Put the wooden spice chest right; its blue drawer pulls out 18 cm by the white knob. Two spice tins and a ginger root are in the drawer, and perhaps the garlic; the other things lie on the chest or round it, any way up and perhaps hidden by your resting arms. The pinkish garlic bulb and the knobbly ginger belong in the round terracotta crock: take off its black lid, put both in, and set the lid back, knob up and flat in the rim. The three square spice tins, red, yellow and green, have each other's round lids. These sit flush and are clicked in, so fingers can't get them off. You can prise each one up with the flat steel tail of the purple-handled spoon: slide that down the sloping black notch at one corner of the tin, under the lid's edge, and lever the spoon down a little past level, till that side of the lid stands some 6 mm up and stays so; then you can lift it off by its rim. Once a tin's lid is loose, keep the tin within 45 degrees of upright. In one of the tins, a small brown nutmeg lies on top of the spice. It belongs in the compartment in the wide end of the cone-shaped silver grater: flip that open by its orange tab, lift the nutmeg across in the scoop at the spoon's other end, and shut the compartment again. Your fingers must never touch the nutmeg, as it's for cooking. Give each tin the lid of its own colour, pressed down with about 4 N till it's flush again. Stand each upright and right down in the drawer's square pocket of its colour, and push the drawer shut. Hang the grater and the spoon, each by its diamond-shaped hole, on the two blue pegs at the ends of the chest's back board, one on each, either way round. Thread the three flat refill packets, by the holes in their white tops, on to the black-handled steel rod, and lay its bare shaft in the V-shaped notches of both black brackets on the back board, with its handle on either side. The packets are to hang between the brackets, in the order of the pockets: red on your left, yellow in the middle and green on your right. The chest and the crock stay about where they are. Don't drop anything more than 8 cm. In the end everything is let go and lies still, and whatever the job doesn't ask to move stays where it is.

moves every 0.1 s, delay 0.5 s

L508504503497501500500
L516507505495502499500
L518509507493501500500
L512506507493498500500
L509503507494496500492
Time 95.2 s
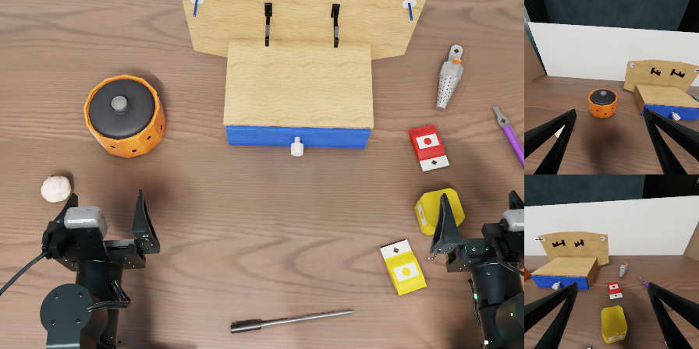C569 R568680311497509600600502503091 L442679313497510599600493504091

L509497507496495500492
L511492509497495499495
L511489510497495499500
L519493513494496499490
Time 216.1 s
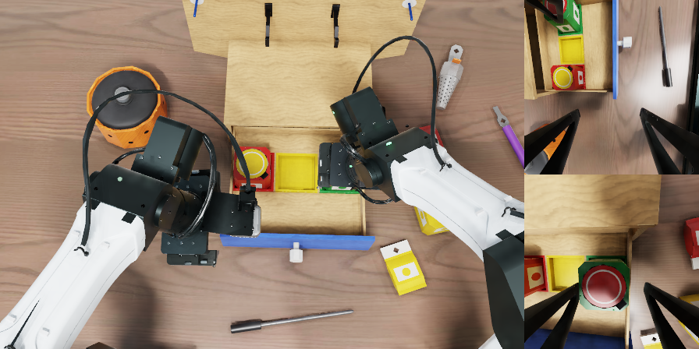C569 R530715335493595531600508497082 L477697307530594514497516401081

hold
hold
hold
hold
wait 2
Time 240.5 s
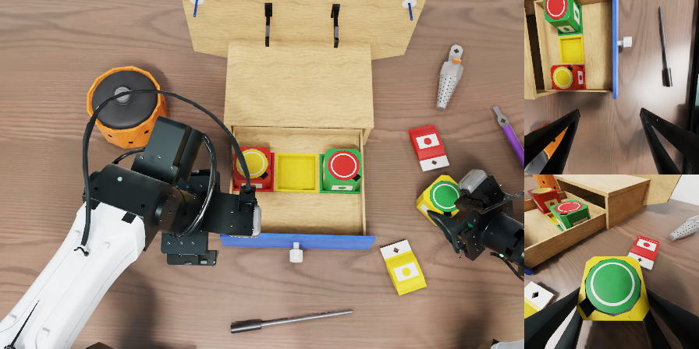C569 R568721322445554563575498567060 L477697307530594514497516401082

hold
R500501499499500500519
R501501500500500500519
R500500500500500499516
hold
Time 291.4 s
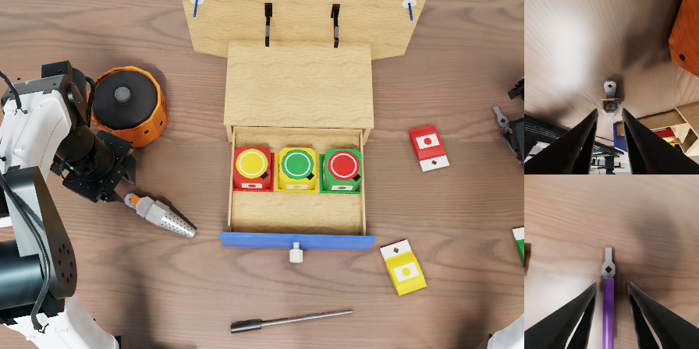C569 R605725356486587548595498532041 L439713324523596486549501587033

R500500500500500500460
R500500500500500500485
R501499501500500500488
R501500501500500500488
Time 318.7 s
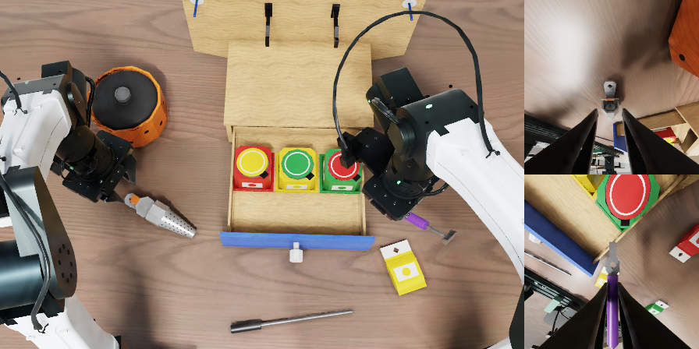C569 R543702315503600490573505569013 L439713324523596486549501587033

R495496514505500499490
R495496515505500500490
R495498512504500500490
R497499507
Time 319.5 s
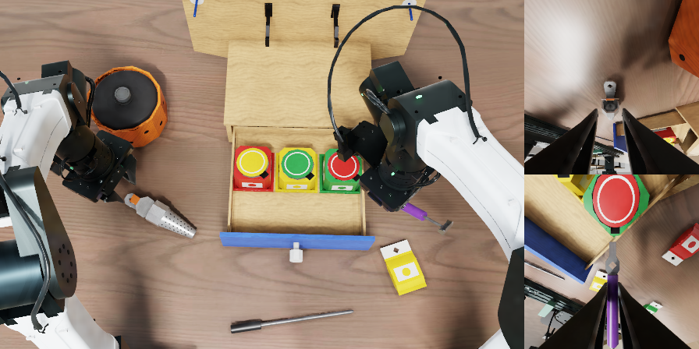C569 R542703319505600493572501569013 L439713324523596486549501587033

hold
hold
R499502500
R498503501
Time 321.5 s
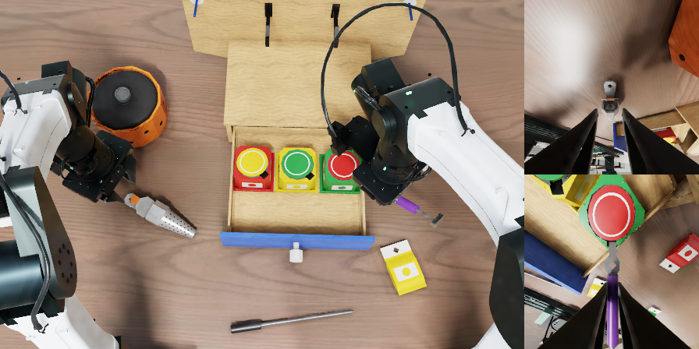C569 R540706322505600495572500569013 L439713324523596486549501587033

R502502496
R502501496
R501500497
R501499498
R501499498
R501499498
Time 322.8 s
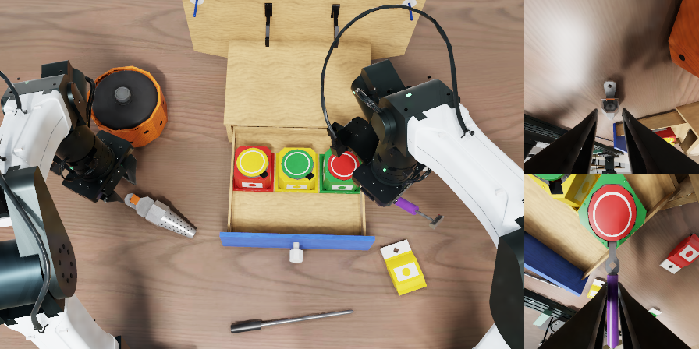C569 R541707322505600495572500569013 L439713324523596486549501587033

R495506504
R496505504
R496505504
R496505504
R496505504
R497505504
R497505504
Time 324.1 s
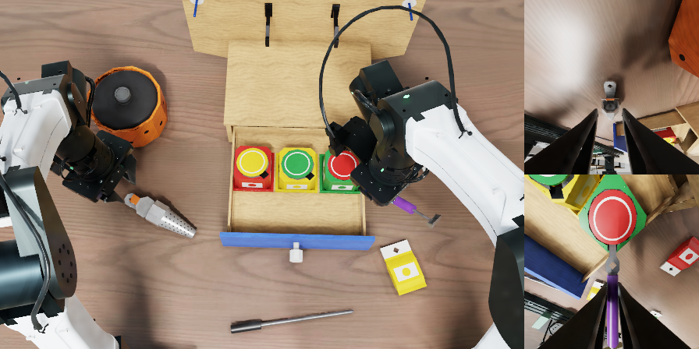C569 R540708322504600496572500569013 L439713324523596486549501587033

hold
R504500498
R508499495500501500490
R508500494502501502490
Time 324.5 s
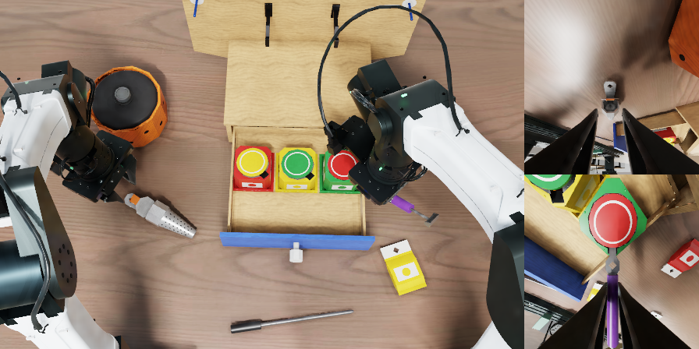C569 R539708323504600496572500569013 L439713324523596486549501587033

R507502492504501504490
R507503491506501506490
R508504491506501506490
R508504491505500506490
R508505491505500506490
R508505491505500507490
R507505491506500507490
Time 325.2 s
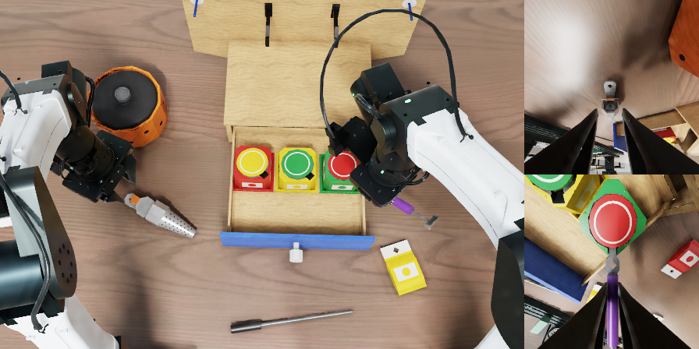C569 R539708323501600499573499568013 L439713324523596486549501587033

R507506491506500506490
R507506491505500506490
R507506491505499506490
R507506491505499506490
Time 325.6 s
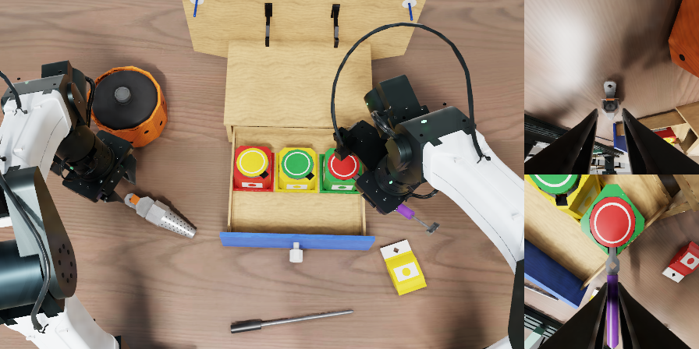C569 R540709322494600508573500568013 L439713324523596486549501587033

R506506491506499506490
R506507491506500506490
R506507491505500506490
R506507491505500506490
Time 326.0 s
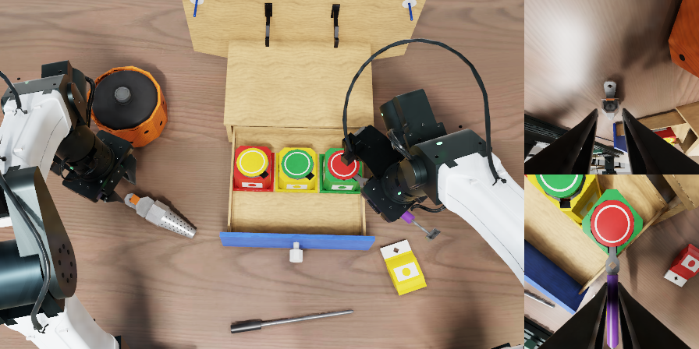C569 R540711322485597517574500568013 L439713324523596486549501587033

R505507491505499506490
R505507491505499506490
R505507490505499506490
R505507490506499506490
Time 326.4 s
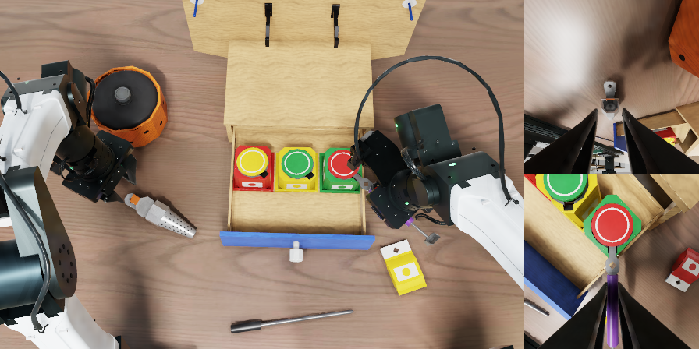C569 R540712322478595524574500568013 L439713324523596486549501587033

R505507490506499506490
R505507490505499505490
R503507489505499505490
R501507489505498506490
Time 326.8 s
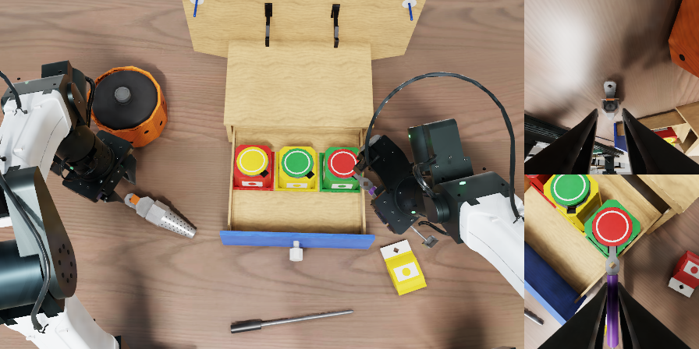C569 R540713322470590532574500567013 L439713324523596486549501587033

R501506488503498504490
R502505488
R502504489
R502504489
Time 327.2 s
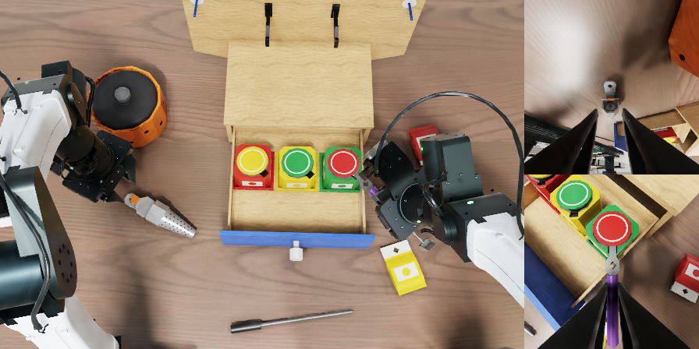C569 R540714322464584540574500567013 L439713324523596486549501587033

R502504489
R502504489
R502503492
R502503495
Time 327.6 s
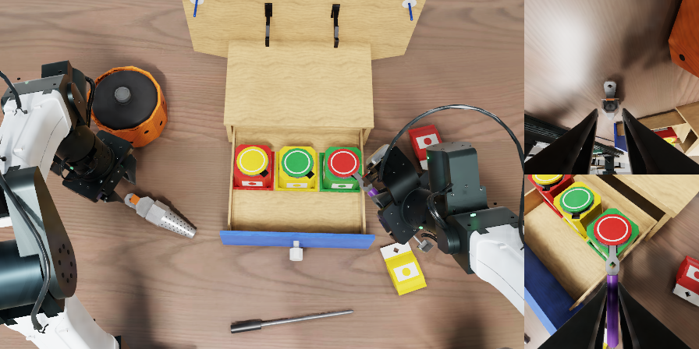C569 R540714322461582543574500567013 L439713324523596486549501587033

R502503497
R502502497
R502502498
R502501499
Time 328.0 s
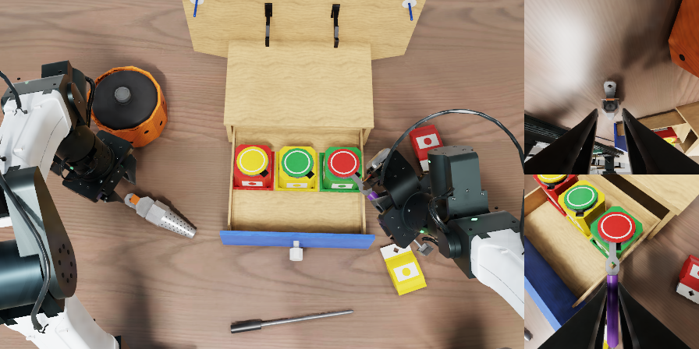C569 R540715320459581542573501569013 L439713324523596486549501587033

R502501500
R502501500
R502501500
hold
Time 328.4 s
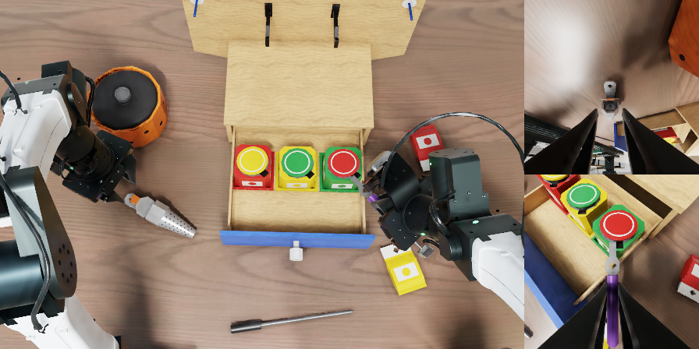C569 R540715320459581542572501569013 L439713324523596486549501587033

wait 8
R500498500
R499496499501500500490
R500489502503500501490
R501483506505500501490
R503480504505499501490
R504477503506499501490
R502469504508498502490
R500464505508498503490
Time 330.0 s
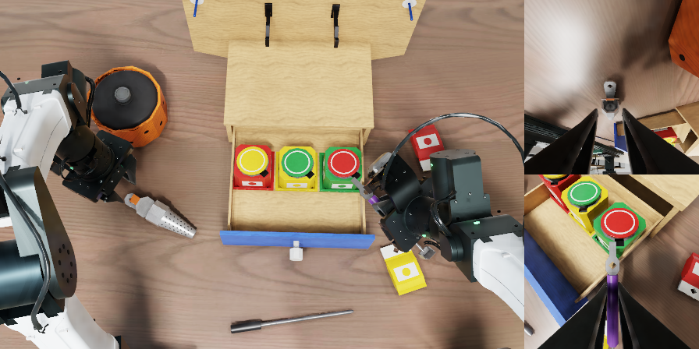C569 R541715318459582541572501569013 L439713324523596486549501587033

R496468510509497503490
R493470517511497504490
R492472520511497504490
R491473520511497504490
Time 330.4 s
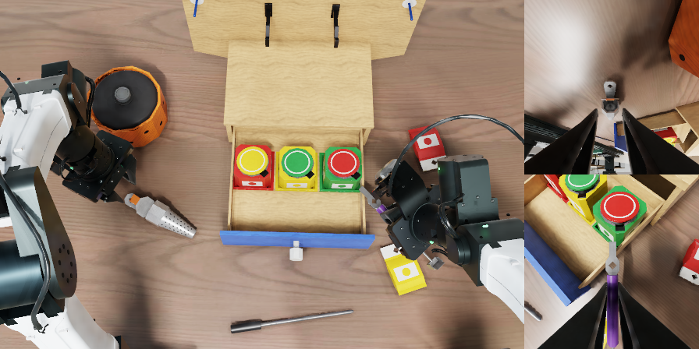C569 R544714314462585538574503567013 L439713324523596486549501587033

R491473520511497504490
R491473520510497504490
R492476518509497504490
R493483512507498503490
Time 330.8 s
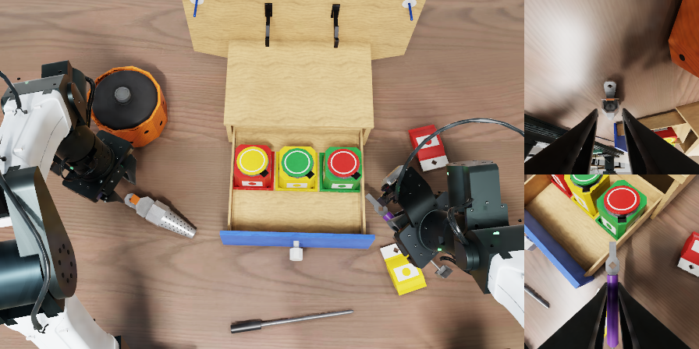C569 R545713311463586536574504567013 L439713324523596486549501587033

R495492505503499502490
R497497501
hold
hold
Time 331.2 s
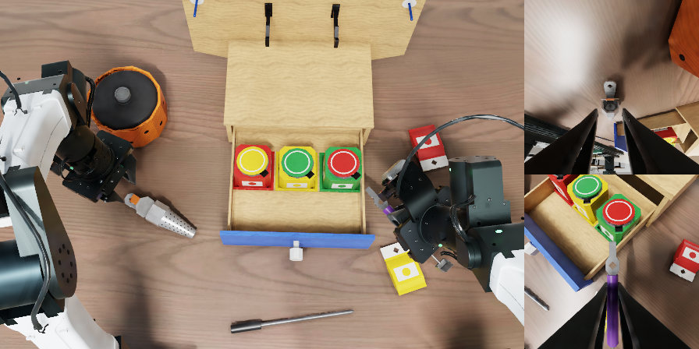C569 R544708315461583541573500568013 L439713324523596486549501587033

R511514494495504498490
R522527487491507496490
R539536485488513494490
R551545481485517492490
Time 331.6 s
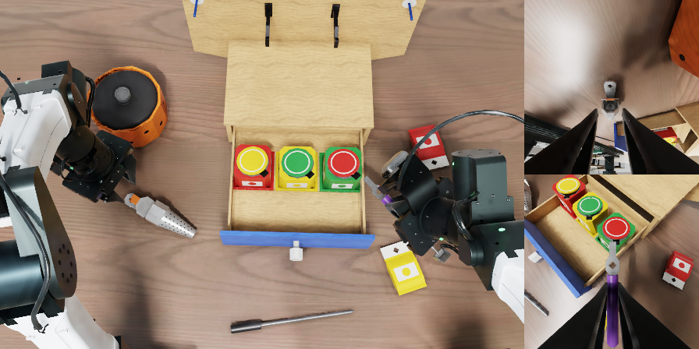C569 R544706316460581543573500569013 L439713324523596486549501587033

R552544481486517491490
R548540482488515491490
R531536487492509493490
R517534490495505495490
R507528487494502497490
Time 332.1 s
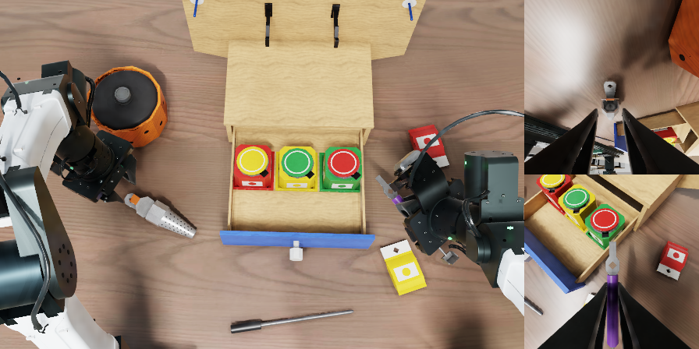C569 R553711316466584543580502560013 L439713324523596486549501587033

R505523483493502498490
R505518483493502498490
R505518483494501497490
R505517483494501497490
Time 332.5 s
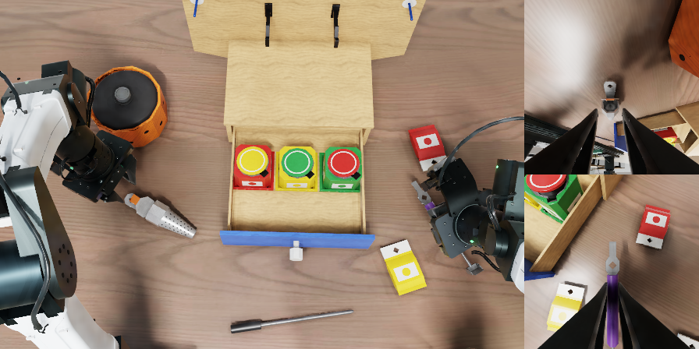C569 R563718317476586544587499550013 L439713324523596486549501587033

R504517483494501498490
R504513488495501498490
R502508493496501499490
R502504496
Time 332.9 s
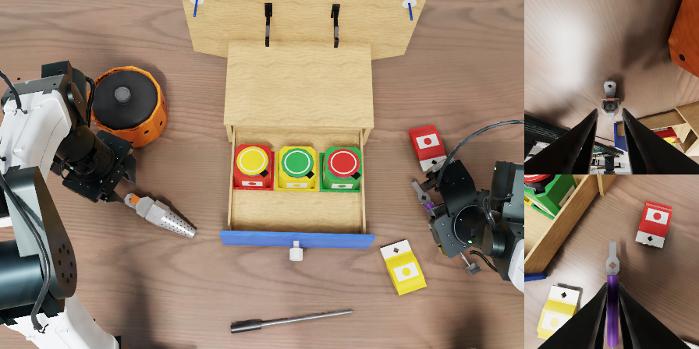C569 R564719317476587544587499549013 L439713324523596486549501587033

R501502497
R500501498
R499501498
hold
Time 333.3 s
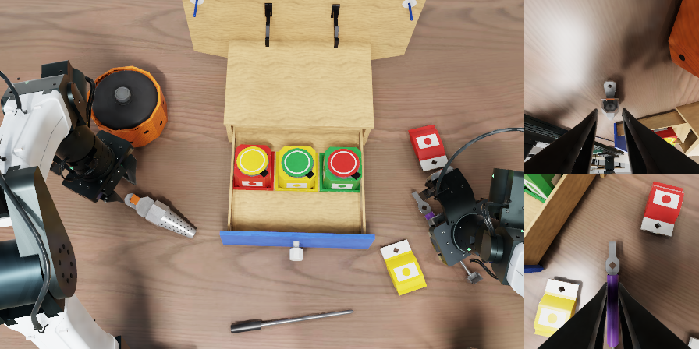C569 R565723314478589540587500549013 L439713324523596486549501587033

hold
R499503500
R499505500
R499507500
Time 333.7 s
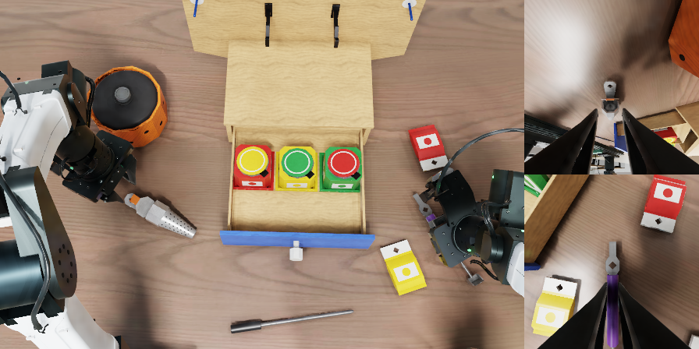C569 R565723313478589540588500548013 L439713324523596486549501587033

R500506502
R500503503
R499501503
R500499503
R500498503
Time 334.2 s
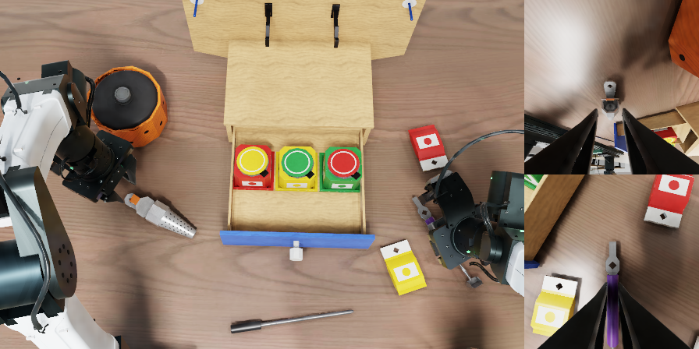C569 R565725312478590538588501548013 L439713324523596486549501587033

R500498503
R500498504
R500498503
R499499502
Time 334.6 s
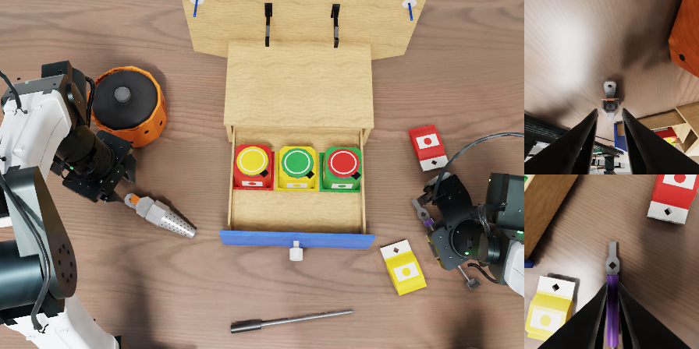C569 R565726312478590538588501548013 L439713324523596486549501587033

hold
R499499501501500500528
R499500500501500500528
R499500500501500500519
hold
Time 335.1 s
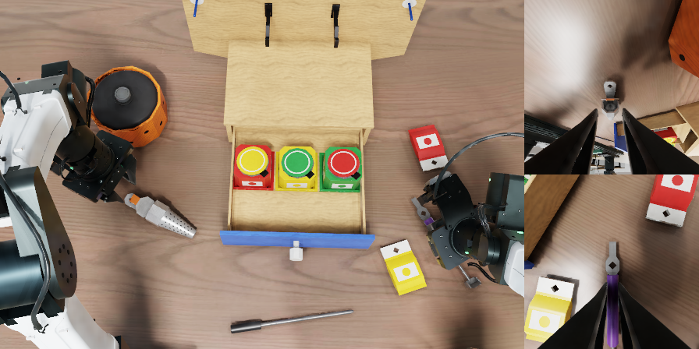C569 R565726312478590538588501548013 L439713324523596486549501587033

hold
hold
hold
hold
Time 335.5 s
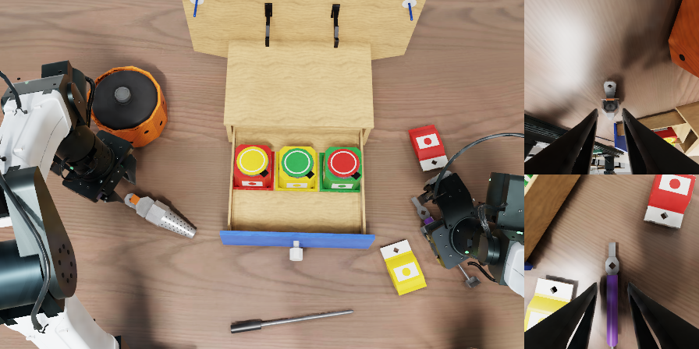C569 R565726313478589539588500548040 L439713324523596486549501587033

hold
hold
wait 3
R500493506502500500500 L502500500
R500487511504499499500 L504500500500502501500
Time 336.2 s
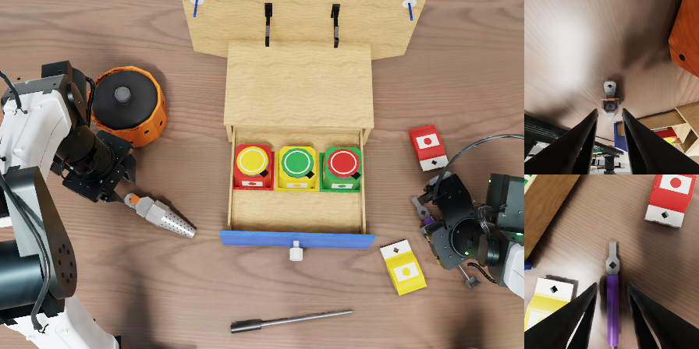C569 R565726313478589540588500548040 L439713324523596486549501587033

R501480510504499499500 L512493502501504502500
R501475508 L520486504502505503500
R500474507502499499500 L536485508503507504512
R500475506501499500500 L546485515505508506512
R500477505 L555485519506509507514
R500477506501499500500 L559485520507508508508
